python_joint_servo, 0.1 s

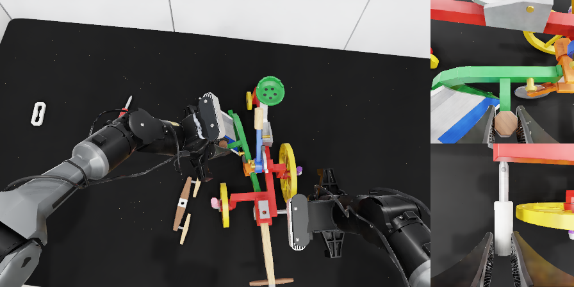R joints 20 83 -48 14 42 -89, 268 -162 75, 21 29 -93, 95 15 26, 13. L joints -27 111 -75 -55 36 86, 382 1 69, 22 -67 -71, -95 -32 0, 16. Camera 103 -8 800, 36 3 -93, 9 -100 0
right.servo_j([0.347, 1.451, -0.842, 0.249, 0.731, -1.557])
right.gripper.move(0.013)
left.servo_j([-0.475, 1.933, -1.300, -0.960, 0.622, 1.509])
left.gripper.move(0.016)

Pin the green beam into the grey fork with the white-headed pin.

right.servo_j([0.347, 1.451, -0.843, 0.249, 0.731, -1.556])
right.gripper.move(0.000)
left.servo_j([-0.471, 1.929, -1.300, -0.969, 0.627, 1.514])
left.gripper.move(0.000)
